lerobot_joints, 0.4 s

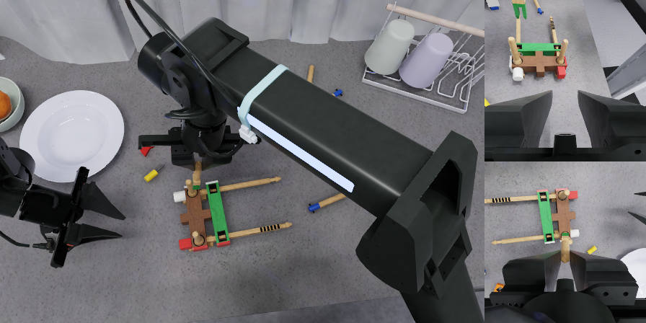R joints 31 132 123 -77 -10 41, 381 8 216, -6 18 -98, 18 97 17, 11. L joints 8 135 99 -84 43 -61, 346 168 138, -34 -70 -63, -94 27 21, 32. Camera 157 6 756, 36 -11 -92, -29 -96 1
{"right_j1.pos": 31.0, "right_j2.pos": 131.8, "right_j3.pos": 122.8, "right_j4.pos": -76.9, "right_j5.pos": -9.6, "right_j6.pos": 40.9, "right_grip.pos": 13, "left_j1.pos": 7.8, "left_j2.pos": 134.9, "left_j3.pos": 99.0, "left_j4.pos": -83.9, "left_j5.pos": 42.5, "left_j6.pos": -61.3, "left_grip.pos": 36}

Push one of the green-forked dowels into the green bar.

{"right_j1.pos": 31.8, "right_j2.pos": 135.4, "right_j3.pos": 118.5, "right_j4.pos": -70.8, "right_j5.pos": -2.0, "right_j6.pos": 38.0, "right_grip.pos": 0, "left_j1.pos": 7.8, "left_j2.pos": 134.9, "left_j3.pos": 98.9, "left_j4.pos": -83.8, "left_j5.pos": 42.5, "left_j6.pos": -61.2, "left_grip.pos": 37}
